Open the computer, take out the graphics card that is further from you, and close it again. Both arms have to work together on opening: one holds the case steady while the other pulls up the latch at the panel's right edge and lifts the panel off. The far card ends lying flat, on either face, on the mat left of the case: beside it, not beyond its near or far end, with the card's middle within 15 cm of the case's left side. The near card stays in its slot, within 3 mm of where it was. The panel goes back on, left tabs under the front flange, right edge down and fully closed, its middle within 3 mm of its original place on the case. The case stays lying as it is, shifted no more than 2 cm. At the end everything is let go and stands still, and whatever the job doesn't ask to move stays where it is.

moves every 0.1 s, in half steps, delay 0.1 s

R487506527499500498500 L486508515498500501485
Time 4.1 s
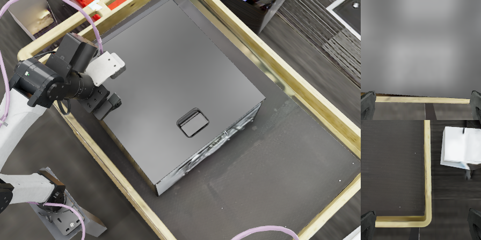C570 R548720249537587533566500425089 L456723352532589531567501426090

R476514552499500496500 L474518529497502502485
R465520575498502494500 L465526540497504502492
R474512556500508493500 L475526533497506502500
R482504550500514490500 L481526531497510502485
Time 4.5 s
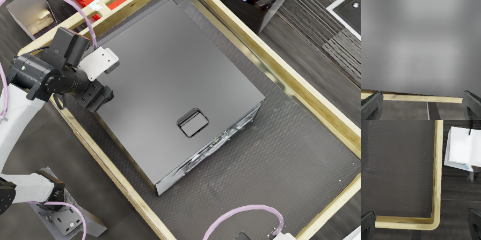C570 R543723258535588533571498429089 L451725357530590531569502428075

R484506553502516489500 L480524534497510500485
R477512566499514488500 L472528543496510501492
R483516555499512491500 L478524534497510500500
R488518555499514491500 L479524533497510500484
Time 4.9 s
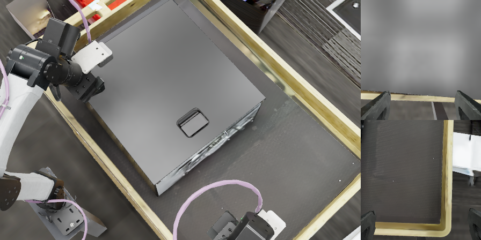C570 R537725270539586533571494430089 L445730364528592529569502427061

R487518557499516491500 L479522533497512500484
R481518569499514488500 L472526540497510500492
R485514558499512491500 L480524534496510498500
R487508557502514489500 L480520534496510498485
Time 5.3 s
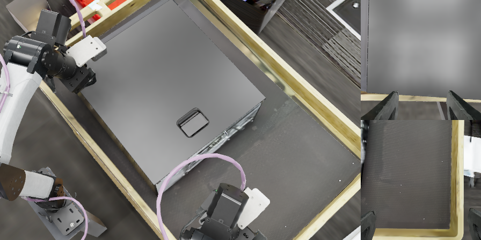C570 R532730281542586530570490429089 L440734369527593526567502426045

R488504561503514488500 L479520535499510498485
R478500575502512486500 L472520543497508500492
R484496563503510488500 L480512537500508497500
R488498561503512488500 L481510539500508497485
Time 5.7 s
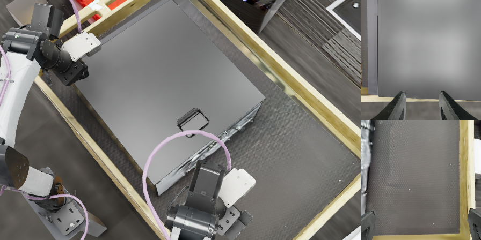C570 R528733290545585528569487428089 L436739374526594523566500425031

R485498561503512488500 L478508541502508496485
R477500574502510486500 L473512547500508497491
R482502560502508489500 L478510541500508497500
R484506556501510487500 L479510540500508497485
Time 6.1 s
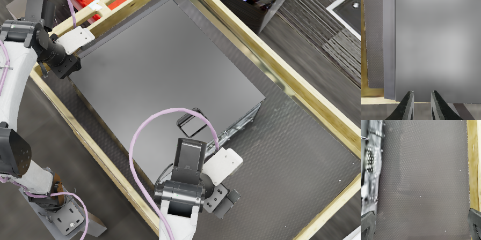C570 R523735301548583527567484428089 L430742380525594521565500424016

R484504559501510487500 L477510539500508497485
R476504572499510486500 L471512546500508497500
R480506557499508488500 L477510539500506497500
R481510551496508488500 L490504524500506497500
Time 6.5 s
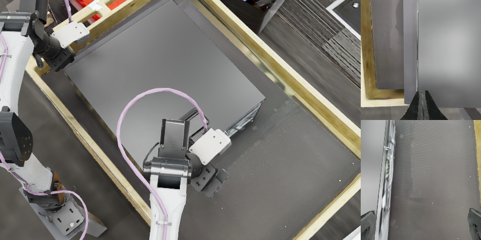C570 R518737313552581527566482427089 L425746386524595520564500423000

R482508550495510486500 L501494509502506496500
R477506564497508485500 L505490504502504496500
R478510551496506488500 L505490504502504496500
R482514536493506488500 L505490504
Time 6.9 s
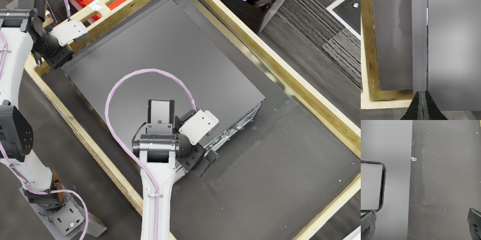C570 R514739325555579527565480426089 L424747388524595519563500422000

R490508527493508488500 L505488504
R492504526495508489500 L504490502
R492506523495506489500 L504496499
R494508512492506489500 L502502496
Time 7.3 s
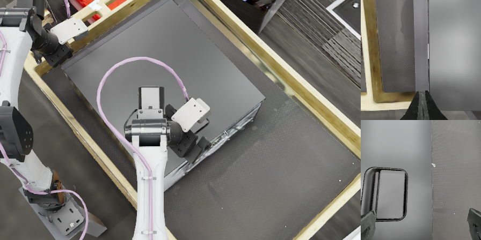C570 R510741332557578527564479426089 L425745389525594521562502421000

R496506505490506490500 L499506496
R498506504491506491500 L499504498
R498506501491504491500
R498508501491504491500
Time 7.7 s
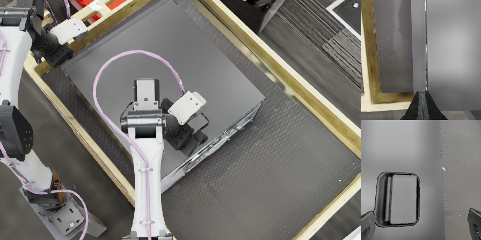C570 R509741336558577526563478425089 L425746388526595520562500421000

R497508502493504490500
R497508500493504490500
R500508493491504491500
R503506490491504491500
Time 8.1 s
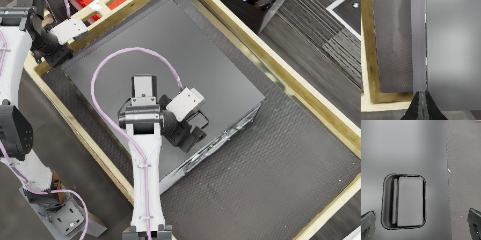C570 R508742338559577526562478425089 L425746388526595520562500421000

R505504489494504492500
R506506488494502492500
R506506488492502493500
R504492492498502494500
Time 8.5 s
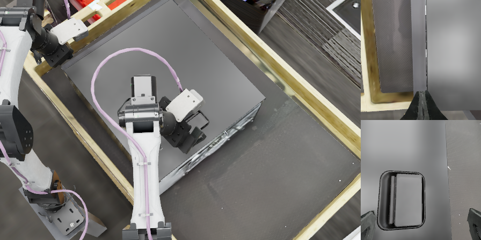C570 R508745337560577522562474426089 L425746388526595520562500421000

R503480498504502495500
R500492497
hold
R499504498
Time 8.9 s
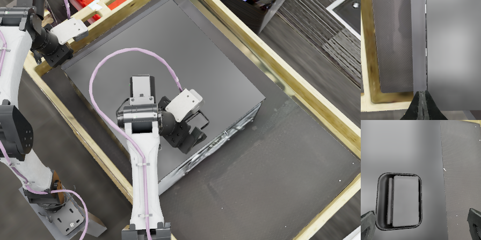C570 R508742337562575523560473425089 L425746388526595520562500421000

hold
hold
hold
hold
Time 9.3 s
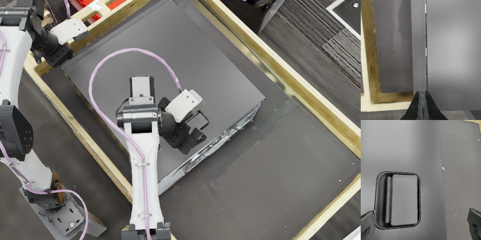C570 R508742336562575522560473425089 L425746388526595520562500421000

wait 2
R500504503
R501504502
R500506500
R500504500
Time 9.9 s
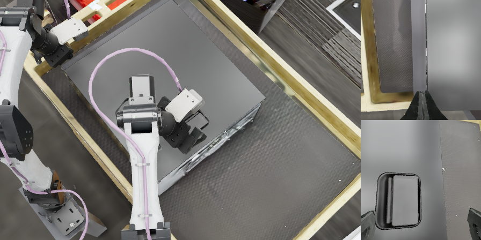C570 R508742337562575523560473425089 L425746388526595520562500421000

hold
hold
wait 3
R505512504 L500510500
R510522507500498500500 L501520502
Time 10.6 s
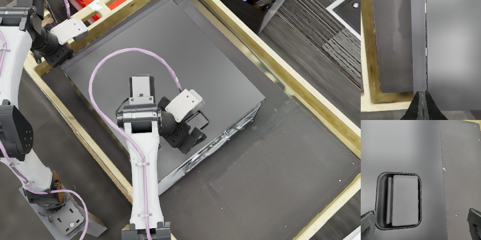C570 R508743337562575522560473425089 L425746388526595520562500421000

R514530512 L501530502
R515512514506496501500 L500538497
R515486517512496503500 L500534497
R515490514512496503500 L500528497
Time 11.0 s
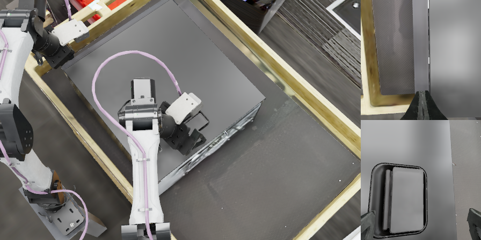C570 R509750337563576519561468427089 L425749389526594520562500421000

R515494514511498505500 L502526499
R511494512510498503500 L501526494
R510498510508498504500 L502526493
R510502510508498504500 L502526493
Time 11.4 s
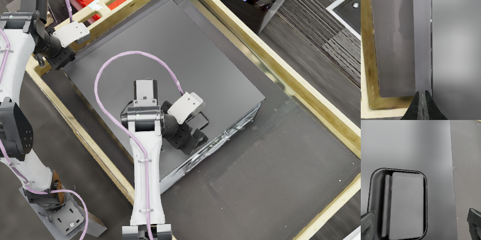C570 R510750337563575520561469427089 L425751390526594521562500421000

R510504510508500504500 L502524493
R510502510506500505500 L502518493
R509502509505500504500 L500514493
R509502509505500504500 L501512492
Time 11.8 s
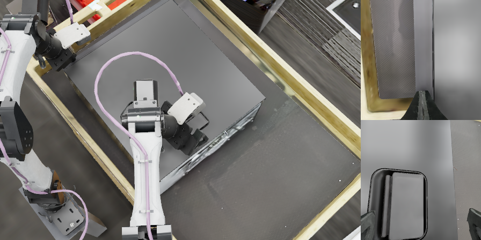C570 R510750338563575521561469427089 L425753390526594521562501421000

R509502509505500504500 L500512490
R509502509505500504500 L500512490
R508502507505500504500 L500512490
R505502506 L500512490
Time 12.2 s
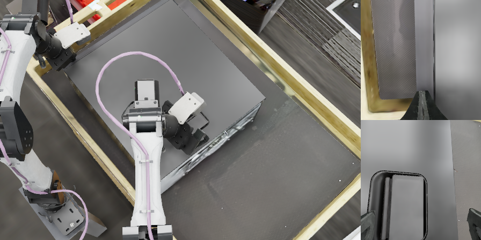C570 R511750338563575522561470427089 L425753390526594522562501421000

R501500504 L500512490
L500512490494498499500
L500512490493498500500
L500512490493500500500
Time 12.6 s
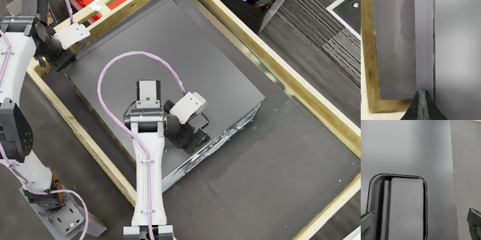C570 R511751338562575522562471427089 L425753390526594523562502422000

L500512490493500500500
L499512491493500500500
L500510493
L500510493
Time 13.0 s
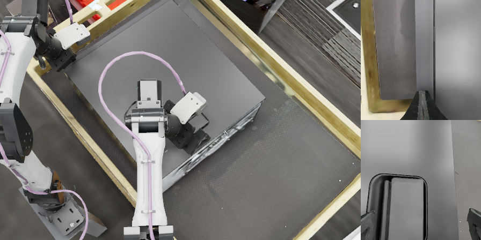C570 R511751338562576522562471427089 L425753390526594523562502422000

L500510493
L500510493
L500510493
L500510493
L500510493
L500510493
R500504503 L500510493
R500508503 L500510493
R501512502 L500510493
R501516502 L500512493
R503516500 L500510493
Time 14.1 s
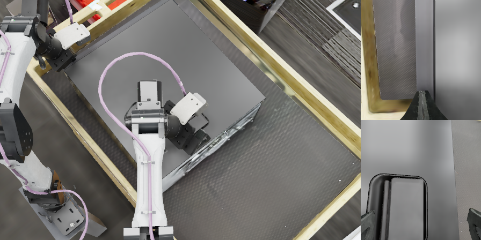C570 R511751338561575523562472427089 L425753390526594523562502422000

R505514496 L500510493
R508514494 L500510493
R510514493 L500510493
R515508487 L500510493
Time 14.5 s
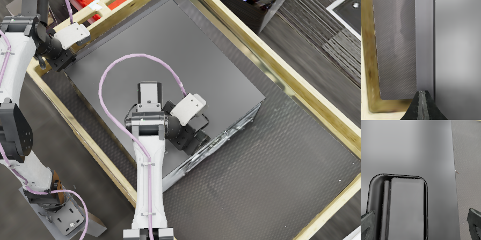C570 R511751338561575525562474426089 L425753390526594523562502422000

R520504480494500499500 L500510493
R521498477492500499500 L500510493
R518486474492498499500 L500510493
R517478473490498497500 L500510493
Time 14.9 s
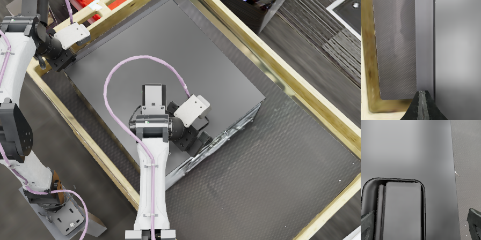C570 R513752338560575526562476425089 L425753390526594523562502422000

R519472469490500497500 L500510493
R521466467489500495500 L500510493
R521460465491500494500 L500510493
R521460465491500494500 L500510493
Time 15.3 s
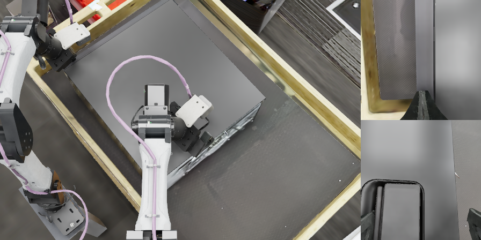C570 R514752338559577527563477426089 L425753390526594523562502422000

R521460467492502493500 L500510493
R520460466492502493500 L500510493
R520458466493502490500 L500510493
R520458466493502490500 L500510493
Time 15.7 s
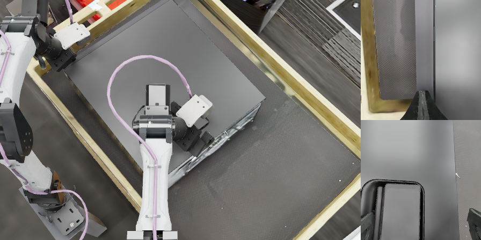C570 R514752338558577527564478426089 L425753390526594523562502422000

R520458466493502490500 L500510493
R520462466493504490500 L500510493
R519468469491504491500 L500510493
R516482471490504493500 L500510493
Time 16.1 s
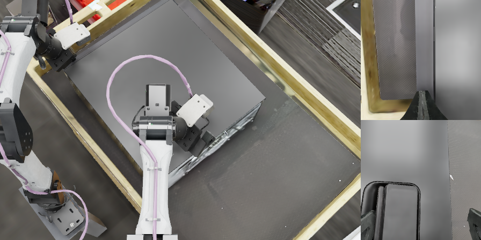C570 R514749337558576528564479426090 L425753390526594523562502422000

R512498479488502494500 L500510493
R507510485489502495500 L500510493
R505510486491502494500 L500510493
R505510486491502494500 L500510493
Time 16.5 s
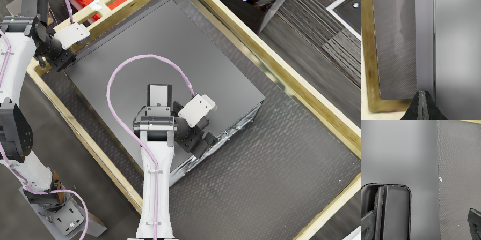C570 R515746336559576527563477426090 L425753390526594523562502422000

R505510486492502496500 L500510493
R506510488492502496500 L500510493
R506510488492502496500 L500510493
R506510488492502496500 L500510493
R506508488492502496500 L500510493
R505510489492502496500 L500510493
R506510488492502496500 L500510493
R505510489492502496500 L500510493
R506518488490502497500 L500510493
R508528487489502498500 L500510493
R509538486487502499500 L500510493
R509546486487502499500 L500510493
R511556485486502501500 L500510493
R511560485484502502500 L500510493
R509552486487502502500 L500510493
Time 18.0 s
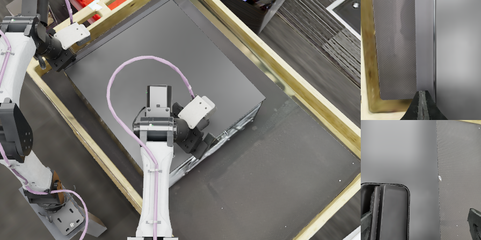C570 R516748336561575526562475426090 L425753390526594523562502422000

R506548488493502515500 L500510493
R504550492500502524500 L500510493
R500546497508502534500 L500510493
R497538502515502541500 L500510493
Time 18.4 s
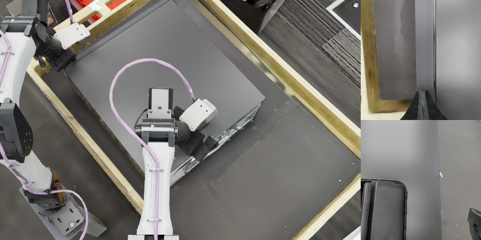C570 R516752335559577525563476426090 L425753390526594523562502422000

R495536504519502546500 L500510493
R494536505520502547500 L500510493
R495534506520502547500 L500510493
R493534508522504551500 L500510493
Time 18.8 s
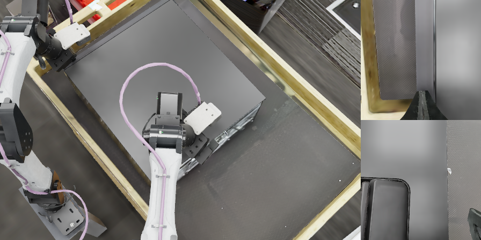C570 R516754335549582531566489425090 L425753390526594523562502422000

R495530506516504543500 L500510493
R496526505511504532500 L500510493
R500520503507504522500 L500510493
R501520502506506518500 L500510493
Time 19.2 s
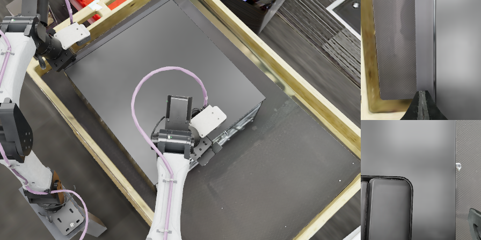C570 R515755335537586536567502425090 L425753390526594523562502422000

R501518502506506515500 L500510493
R501518502506506515500 L500510493
R501518502504504512500 L500510493
R501516502503504510500 L500510493
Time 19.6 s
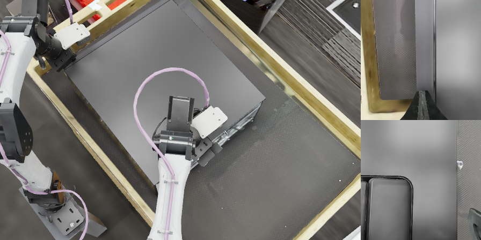C570 R515756335535586537566506425090 L425753390526594523562502422000

R504514502501502509500 L500510493
R504514502 L500510493
R504512502 L500510493
R506512501 L500510493
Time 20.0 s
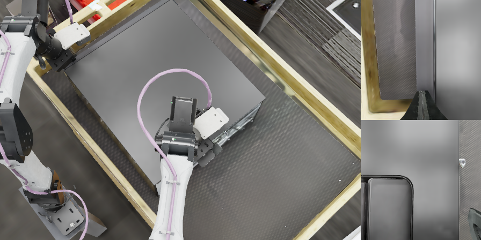C570 R515756336531587538565509425090 L425753390526594523562502422000

R506510501 L500510493
R506510501 L500510493
R506510501 L500510493
R506510501 L500510493
R506510501 L500510493
R506510501 L500510493
R506510501 L500510493
R506510501 L500510493
R502506503496502495492 L500510493
R500502507495502494492 L500510493
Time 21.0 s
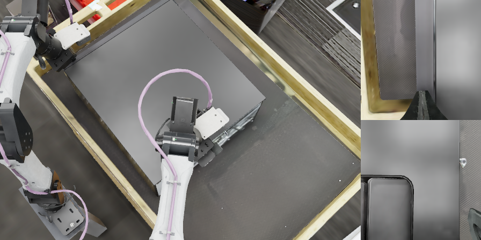C570 R514756336530587538565510425089 L425753390526594523562502422000

R499496508493502490488 L500510493
R500492507489504488492 L500510493
R502492506492504489460 L500510493
R505494504493504488460 L500510493
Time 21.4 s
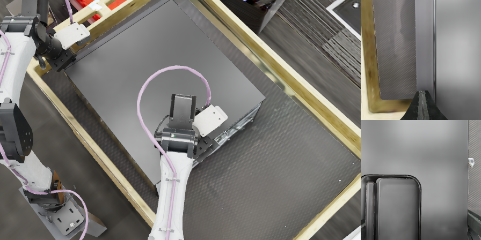C570 R513756337529588537565510425076 L425753390526594523562502422000

R505494504498502487460 L500510493
R505494504498502487460 L500510493
R505494504498502487460 L500510493
R500492510495502486490 L500510493
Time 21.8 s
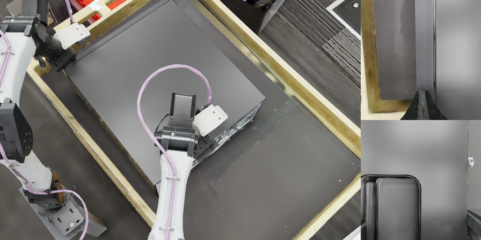C570 R513756337529588536565509425076 L425753390526594523562502422000

R496488515494502485490 L500510493
R496490515495502486490 L500510493
R496488515498502487490 L500510493
R495482516501502487490 L500510493
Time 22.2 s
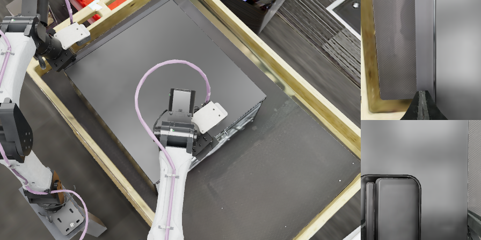C570 R513753337531589533565506424076 L425753390526594523562502422000

R496486518502502489490 L500510493
R496492518503502490490 L500510493
R496498518504502492490 L500510493
R496500518504502492490 L500510493
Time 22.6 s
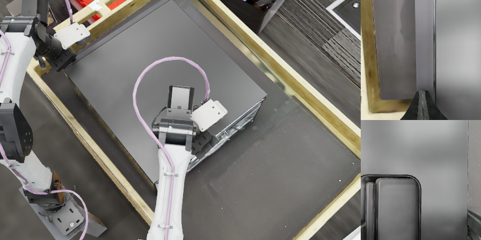C570 R513751337532589532565504424076 L425753390526594523562502422000

R496500518504502492490 L500510493
R496500518504502492490 L500510493
R496502518504502492490 L500510493
R497502517504502492490 L500510493
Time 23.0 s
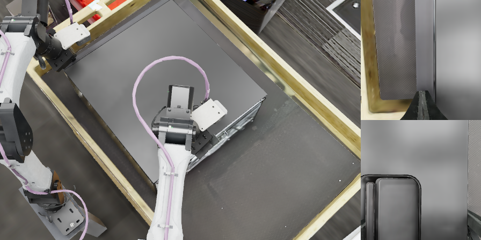C570 R513751337532589532565503424076 L425753390526594523562502422000

R499504516505504494490 L500510493
R502504516505502494490 L500510493
R502504516505502494490 L500510493
R502504516505502494490 L500510493
